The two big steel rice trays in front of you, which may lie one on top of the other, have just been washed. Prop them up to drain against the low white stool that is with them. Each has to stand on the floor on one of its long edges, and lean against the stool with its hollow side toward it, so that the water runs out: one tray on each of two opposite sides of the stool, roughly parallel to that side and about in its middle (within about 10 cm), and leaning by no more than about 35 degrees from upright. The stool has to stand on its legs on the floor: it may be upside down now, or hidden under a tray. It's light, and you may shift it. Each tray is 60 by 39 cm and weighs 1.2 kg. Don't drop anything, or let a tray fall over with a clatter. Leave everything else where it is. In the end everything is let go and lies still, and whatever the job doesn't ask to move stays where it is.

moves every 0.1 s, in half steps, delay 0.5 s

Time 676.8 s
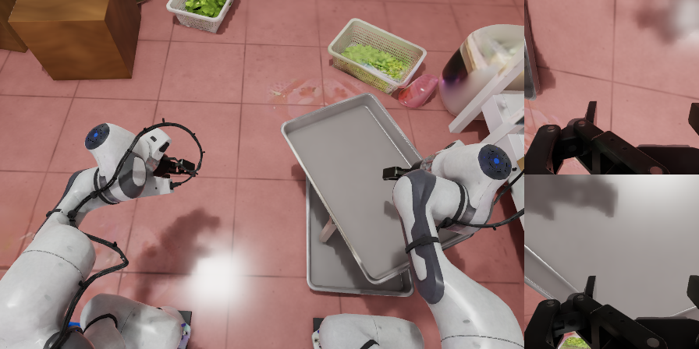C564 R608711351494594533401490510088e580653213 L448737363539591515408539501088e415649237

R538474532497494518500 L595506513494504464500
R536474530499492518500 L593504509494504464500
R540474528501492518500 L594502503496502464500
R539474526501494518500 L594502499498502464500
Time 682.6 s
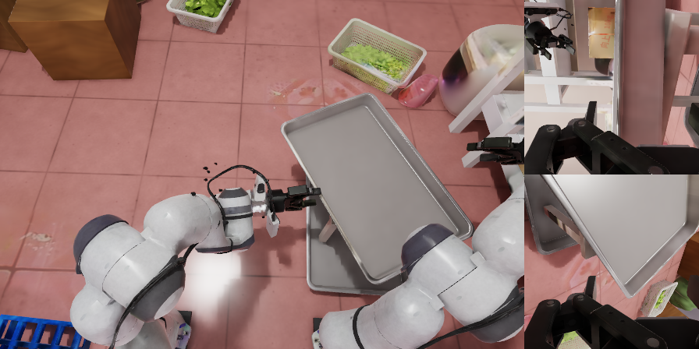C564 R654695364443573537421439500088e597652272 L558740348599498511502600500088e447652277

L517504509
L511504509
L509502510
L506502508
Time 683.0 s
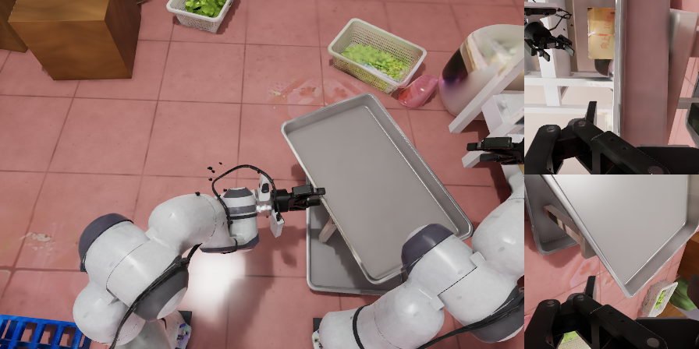C564 R654695364443573537421439500088e597652272 L561740348599498511502600500088e449652277

L506500506
L504500504
hold
hold
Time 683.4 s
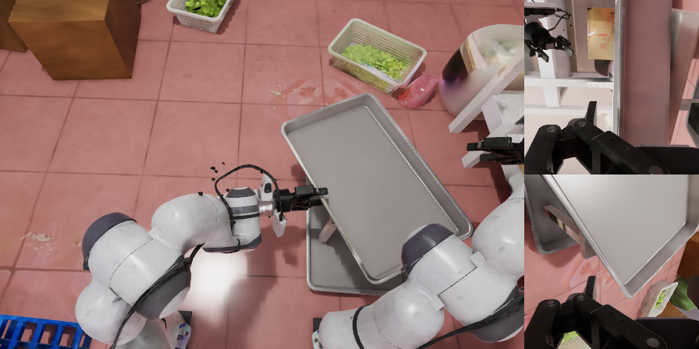C564 R654695364443573537421439500088e597652272 L563740349599499511501600500088e450653278

hold
hold
hold
hold
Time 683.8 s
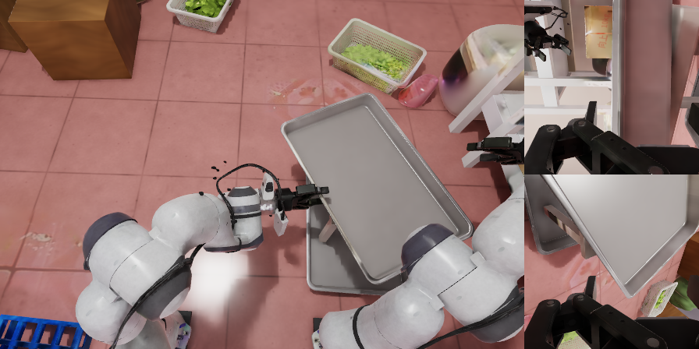C564 R654695364443573537421439500088e597652272 L564740349599500511500600501088e450653278

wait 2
L500498500498500500460
L500498500498500500460
L500500500500500500460
L498500498500500500460
L498500498500500500460
L498504498500500502460
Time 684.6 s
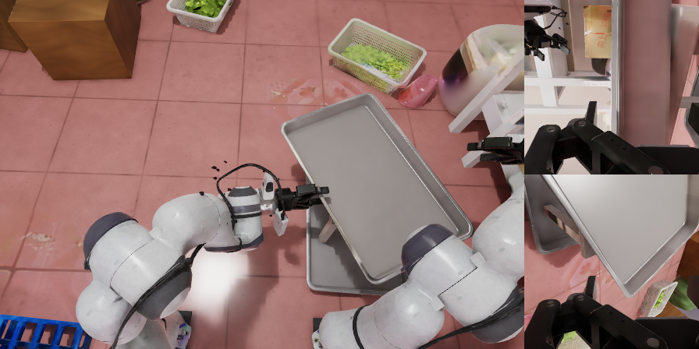C564 R654695364443573537421439500088e597652272 L564740350599500511500600500088e450653278

L498504498500500500460
L498504498500500500460
L498504498
L498504498
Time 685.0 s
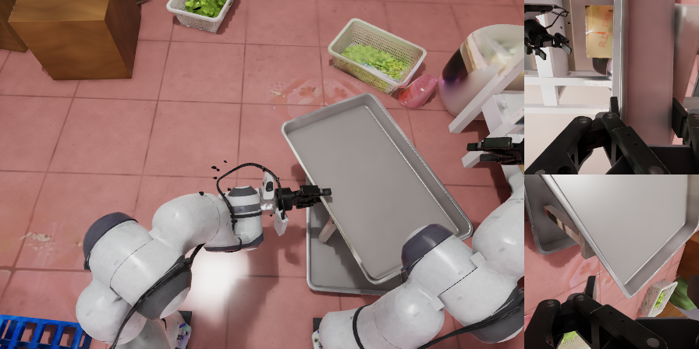C564 R654695364443573537421438500088e597652272 L564740350599500511500600500051e450653278

L498504498
L498504498
L498504498
L498504498
L498504498
L498504498
L498504498
L498504498
L498504498
L498504498
L498504498
L498504498
L498504498
L498504498
L498504498
L498492498
L498480498
L498454498
L498428498
L498398498
L498368498
L498366498
L480352499504504494490
L464340502505506490490
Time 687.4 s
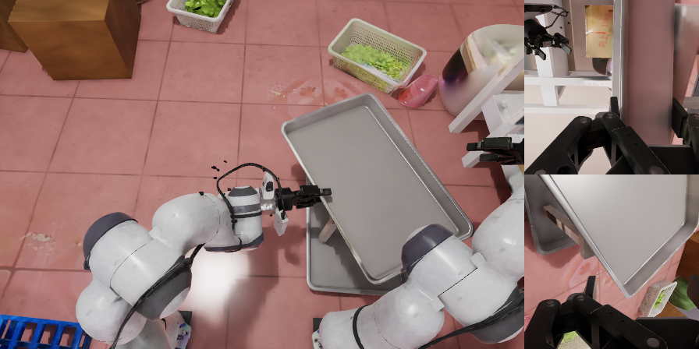C564 R654695364443573537421438500088e597652272 L564740350599500511500600500051e450653278

L466350502505506488490
L472362501507506486490
L470366500507504486490
L452362507507506486490
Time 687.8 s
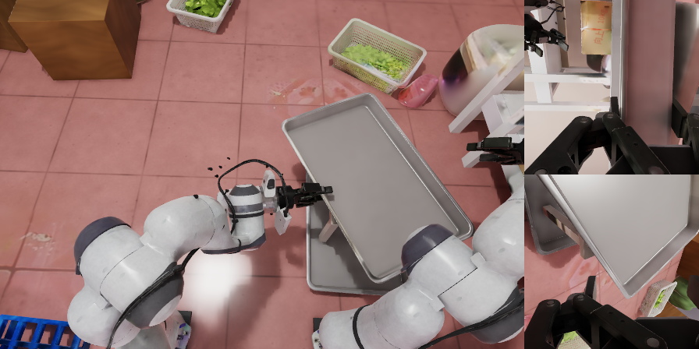C564 R654695364443573537421438500088e597652272 L564736350599505513495600497050e447651274

L456364506507506486490
L435354514507508486490
L446362509507506486490
L436356509507506486490
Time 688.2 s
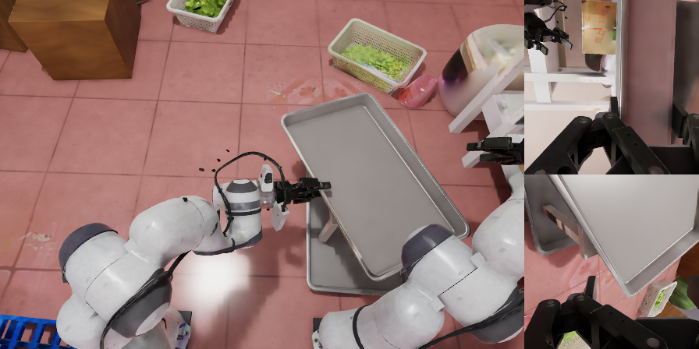C564 R654695364443573537421438500088e597652272 L561731351599508513493600496051e442649271

L452362503507506484490
L438356507507508486490
L452362503507508484490
L436356509507510484490
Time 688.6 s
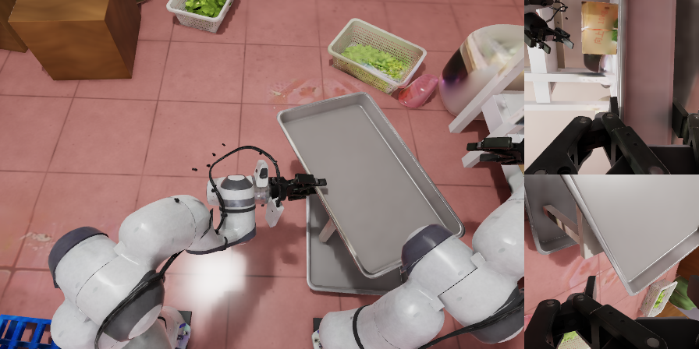C564 R654695364443573537421438500088e597652272 L556728352599510511491599496051e439648269

L448362505509508481490
L436358507507510484490
L452362501509508481490
L436358503507510484490
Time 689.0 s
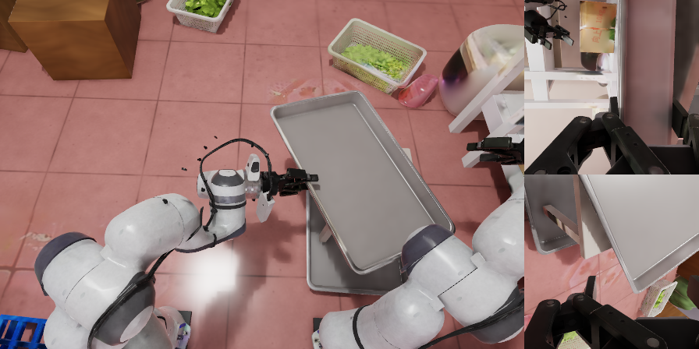C564 R654695364443573537421438500088e597652272 L551726354599512510488599495051e436647267

L450364499507508482490
L434360504507512484490
L448364501509510483490
L436360505507510484490
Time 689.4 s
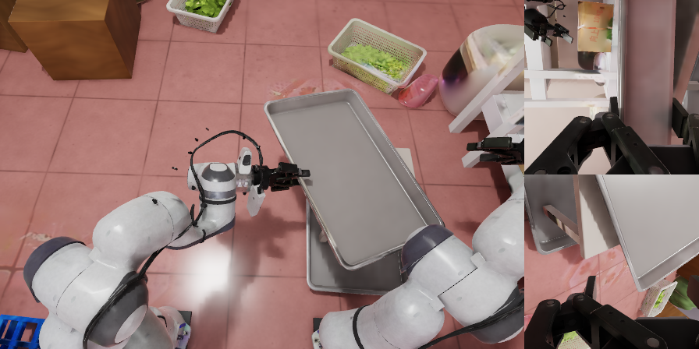C564 R654695364443573537421438500088e597652272 L543723357599515508485599494051e432647266

L452364503507508484490
L438360507507510486490
L452364503507510484490
L436360509507510486490
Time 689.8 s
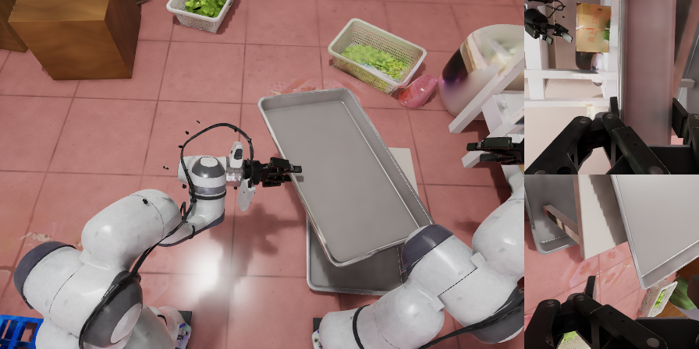C564 R654695364443573537421438500088e597652272 L537722359598517506484598494051e430647265

L450366507507508484490
L439362511507510486490
L452366505507508486490
L438362509507510488490
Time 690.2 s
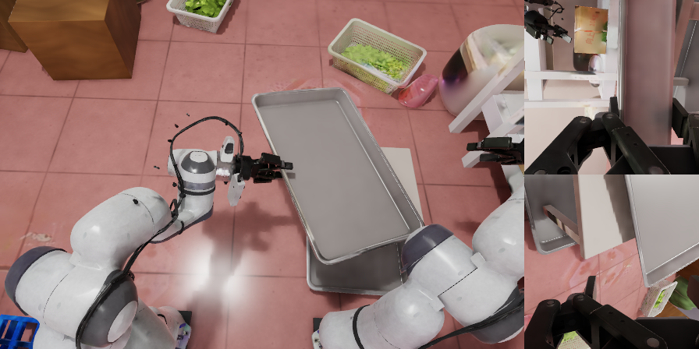C564 R654695364443573537421438500088e597652272 L530720361598519503481598493051e428646264

L452366505507508486490
L436364509507510488490
L448368505507508486490
L436366509507510488490
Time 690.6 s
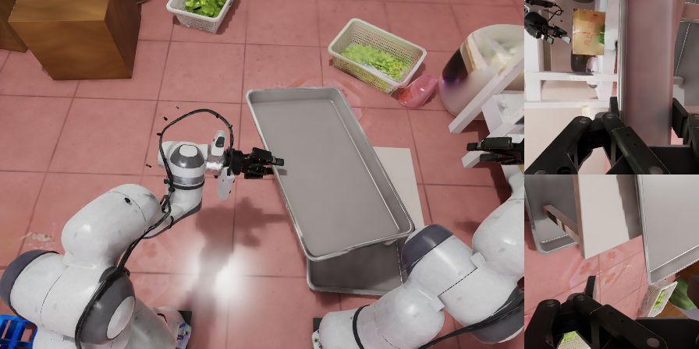C564 R654695364443573537421438500088e597652272 L523718363598521501479598493051e426646264

L425364514505510490490
L438368509505510488490
L429368516505510490490
L425370518505510490490
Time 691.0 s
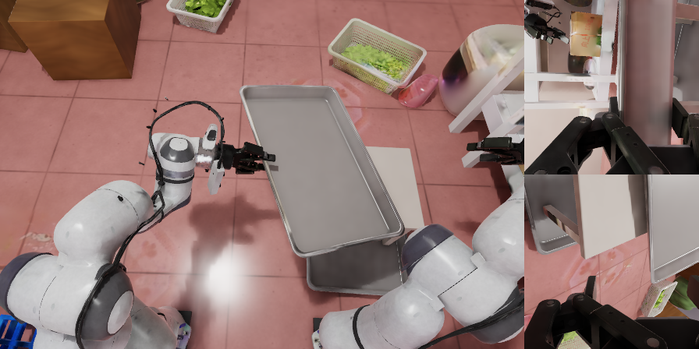C564 R654695364443573537421438500088e597652272 L516716365597523498477597493051e425646264

L413374523506512496490
L403378527504514498490
L402384531504514500490
L402390531502514504490
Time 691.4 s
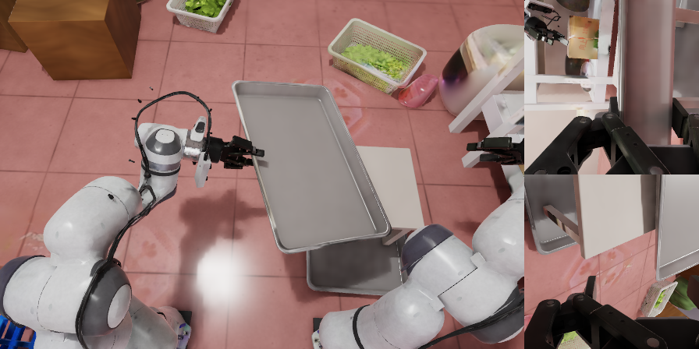C564 R654695364443573537421438500088e597652272 L508713368597525495474596492051e424647264

L402396531502512508490
L405402529503512510490
L403406527501512514490
L401408523501512516490
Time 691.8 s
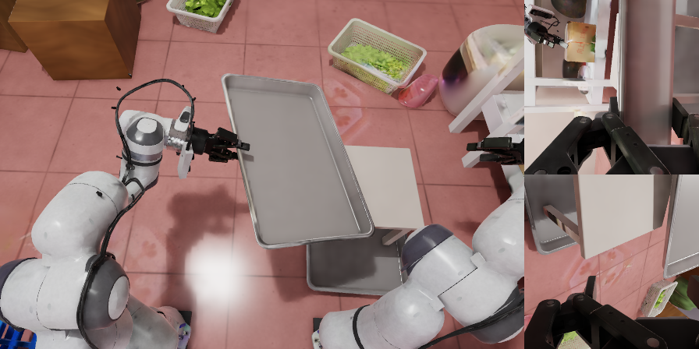C564 R654695364443573537421438500088e597652272 L496708370595528490471595493051e423647265

L401412521501512518490
L399416519501512524490
L397422520500512528490
L411424515499510526490
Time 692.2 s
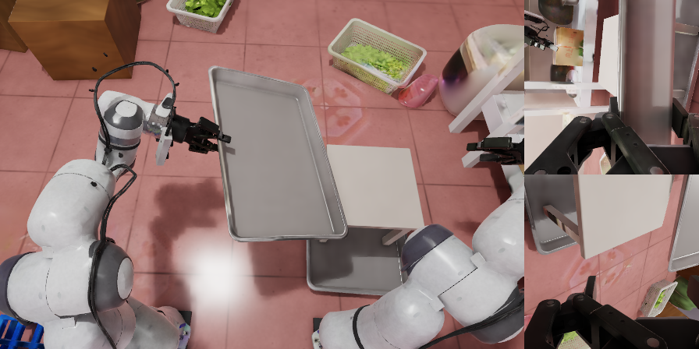C564 R654695364443573537421438500088e597652272 L482706374592536485463592493051e423647270

R500520496500500506500 L411430513500510528490
R500538492501500510500 L408436511500510532490
R500540492503500512500 L424436506501508526490
R502558492503502518500 L422440504501506528490
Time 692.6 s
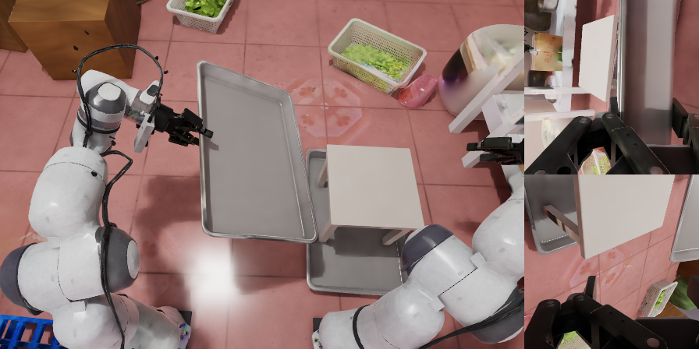C564 R654695364443573537421438500088e597652272 L468704377585548479450587494051e424649276

R504570492507502522500 L422444502502506532490
R506566496509502522500 L432444498501504528490
R510576495509502524500 L430448494502504532490
R516586497509502524500 L427452492502504534490
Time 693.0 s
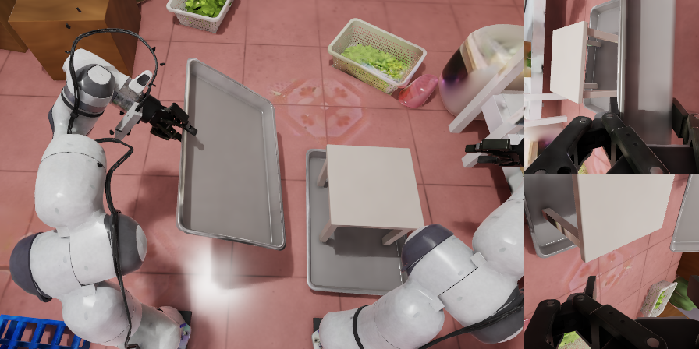C564 R654698363441573536423437501088e597652271 L455705380575561474436577496051e426651282

R518576501507502522500 L435452491502504530490
R518584499507502524500 L435458487502502532490
R516588497507500526500 L437462485502502534490
R516574497507500524500 L445462485504502532490
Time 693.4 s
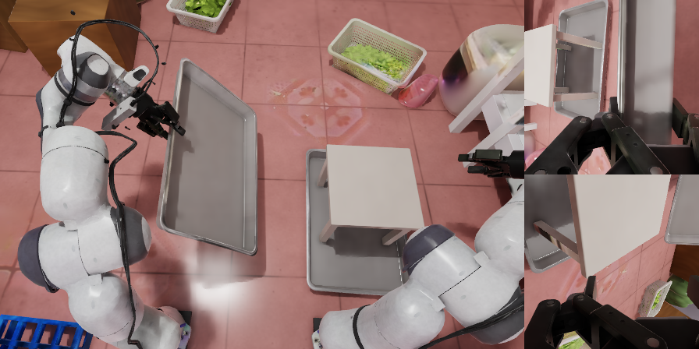C564 R652707360435567536429430503088e597652272 L446706381563572471425566498051e427652286

R516580495507500526500 L447466485506502536490
R514584493509502528500 L449470485508502538490
R514572495509502524500 L455466486508500534490
R512572495509502524500 L457466482510500534490
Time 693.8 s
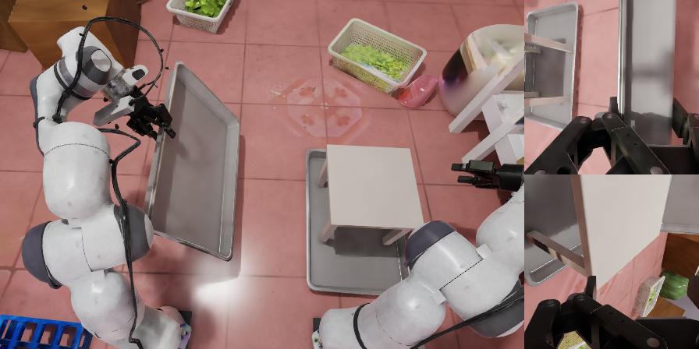C564 R651718359429559539437422504088e600654274 L437709380550580468415553500051e427653288

R512566495509502522500 L461464476510498530490
R510558497509502522500 L461464474510498530490
R512552497511502519500 L464458472509498526490
R514544499511502517500 L466452472511498521490
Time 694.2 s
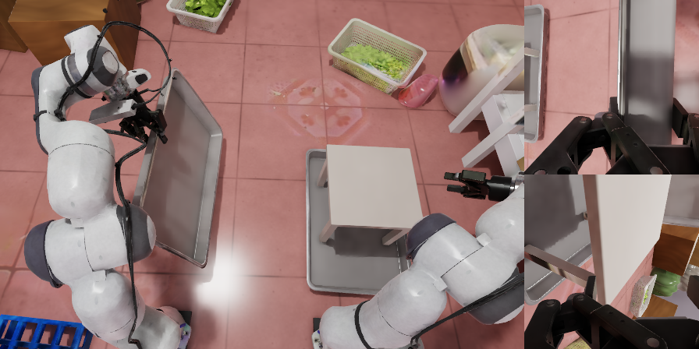C564 R650728357424552539445416505088e603657279 L430713379537586465408540502051e428653288

R516536499511502513500 L471448476511498517490
R518528501511504511500 L473446477513496515490
R518522501511504511500 L473446479513496513490
R518520501511504511500 L473446481513496513490
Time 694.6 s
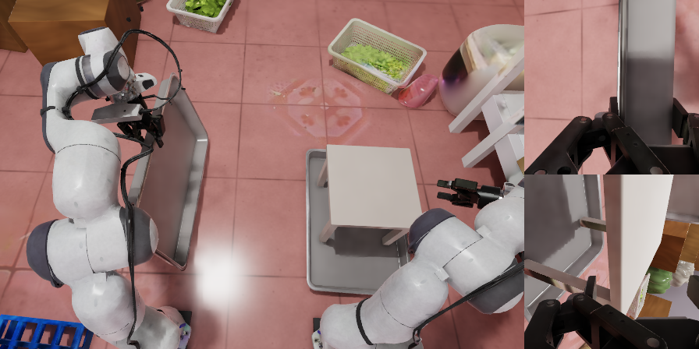C564 R648739356419543540455411506088e606661284 L425718379521591464403524504051e429653287

R518522499511504509500 L473444481511498515490
R520524499511504509500 L475444483511498515490
R520520501513502509500 L477442483511498513490
R522514503512502507500 L479440485513496511490
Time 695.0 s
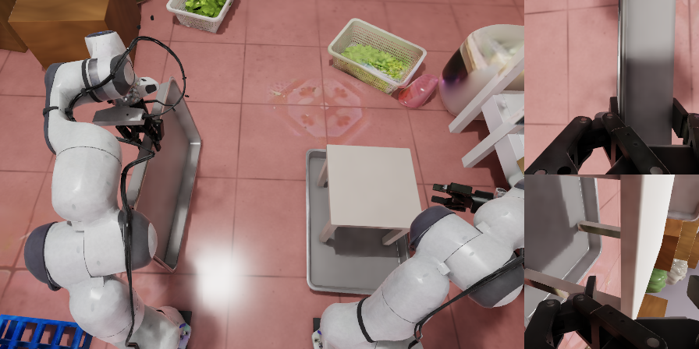C564 R647744355417539540460408506088e609663286 L423720377514592464402517505051e429652285

R524510503512502505500 L481438487513496509490
R526508503510502503500 L481436487512496507490
R526504505510504503500 L481434487512496507490
R526504505510504503500 L481434489512496507490
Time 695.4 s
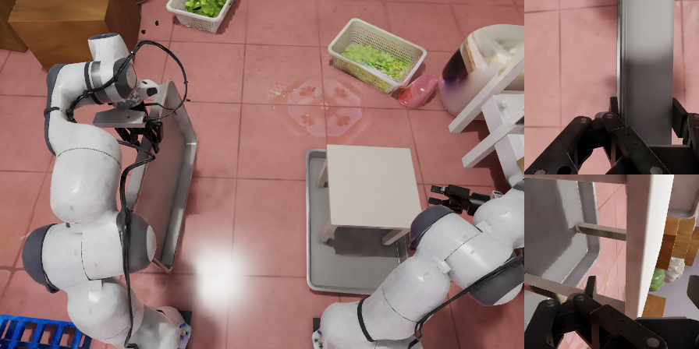C564 R646746355416537540463407507088e609664287 L421721376511593464401514506051e429652284

R524506501508502504500 L483438489512496505490
R520508499 L489448491510498501490
R514508501 L494464492506500500490
R508506504 L498484496
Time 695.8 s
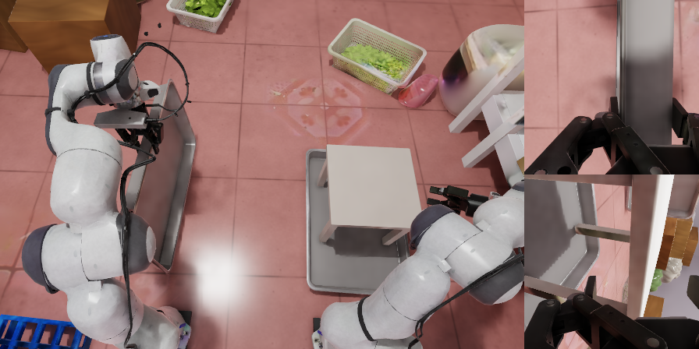C564 R645748355416535541464407506088e610665288 L421721376509593464401512506051e429651283

R502500504 L502500498
R498496502 L504510502
R496494500 L504512504
R496496498 L500508508
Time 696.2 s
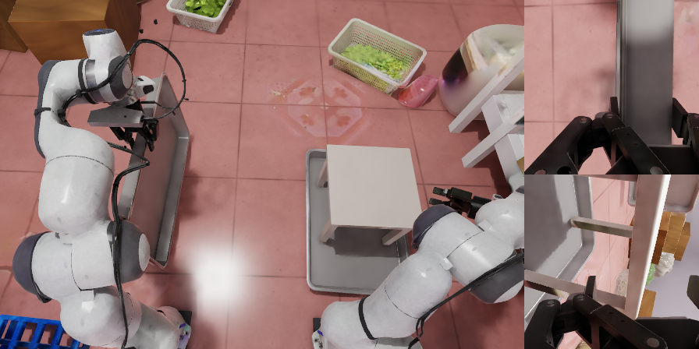C564 R648748354416531544466406502088e612667288 L419715375507595469401509505051e427650279

R496498498 L497502510
R496498498 L495500510
R496498498 L495500510
R494498498 L495498510
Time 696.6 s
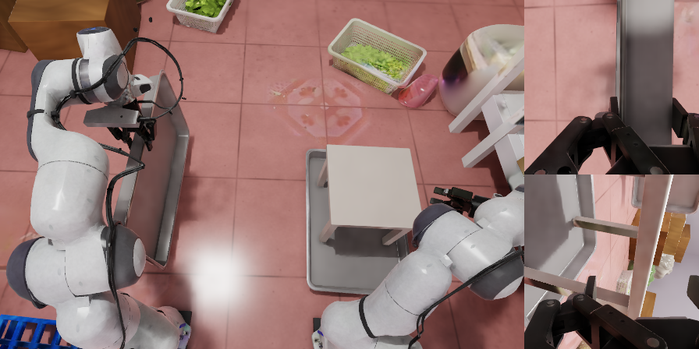C564 R649749355415531543466406502088e613668290 L419713373508595469401510505051e426649277

R496498498 L495498510
R496498498 L494496508
R496498498 L494498506
R496498496 L494498502
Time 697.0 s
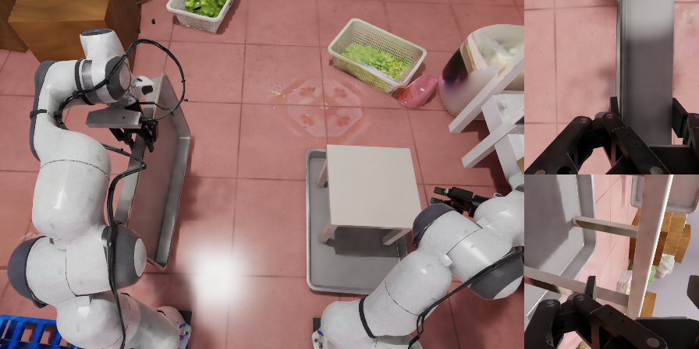C564 R649749355415532543466406502088e613668290 L419714373507595468401509506051e427649278

R496498498
R498496498
R498496498
R498496500 L502500496
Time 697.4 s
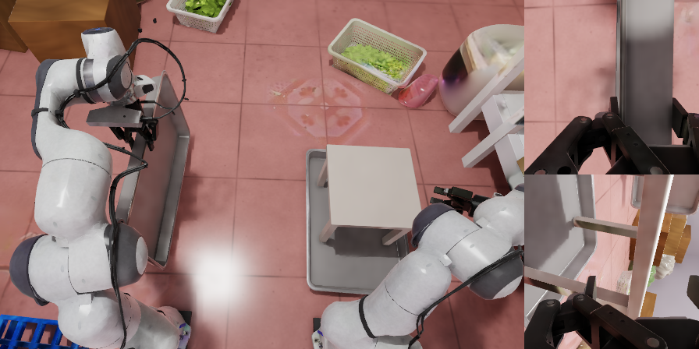C564 R649749355415532543466406502088e613668290 L419714374507595469401509506051e427649278

R498496500 L504500496
L504500496
hold
hold
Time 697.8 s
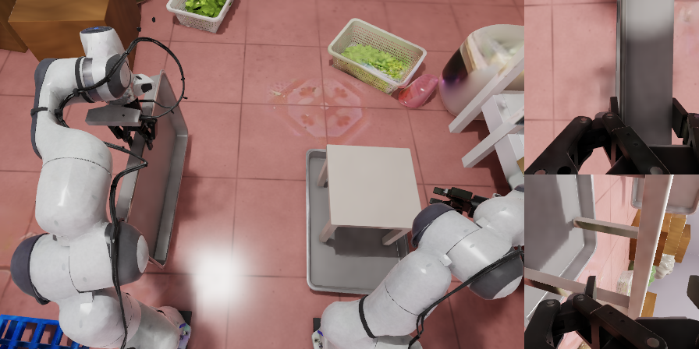C564 R649749355415531543466406502088e613668290 L418713375506595469400508505051e427650279

hold
R502504500
R502504500
hold
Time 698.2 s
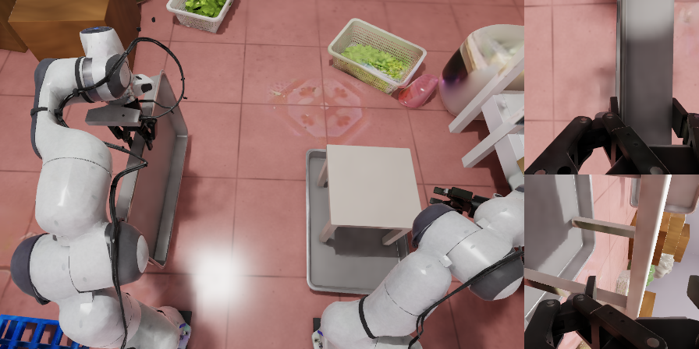C564 R649748355415531543466406502088e613668289 L418713375506595469400508505051e427650279

hold
hold
hold
R486502507501498510487
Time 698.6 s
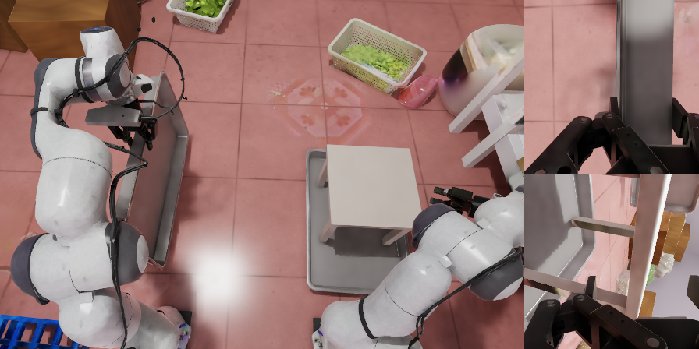C564 R649748355415531543466406502088e612668289 L418713375506595468400508505051e427650279

R475504511501498518487
R465506518501498528487
R463506522504498534500
R467506524506500538500
R473510525506500540500
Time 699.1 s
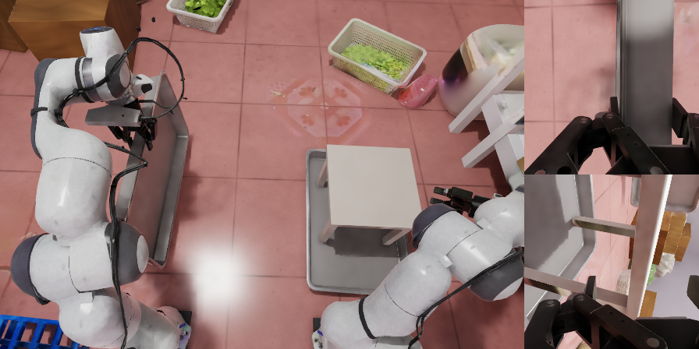C564 R649748355416531543466406502088e612668289 L418713375506595468401509505051e427650279

R475510525506500536500
R477510523506500530500
R481506521505500526500
R485502519505502522500
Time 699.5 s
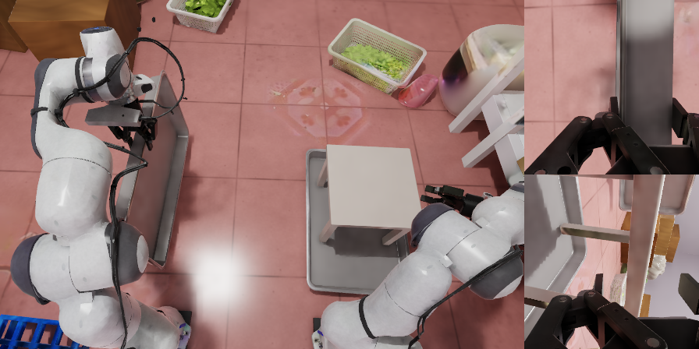C564 R642748357412524541475403503075e613668290 L418713375506595468401509505051e427650279

R493498516505502518500
R497498514505504516500
R499498514505504514500
R497498514505504514500
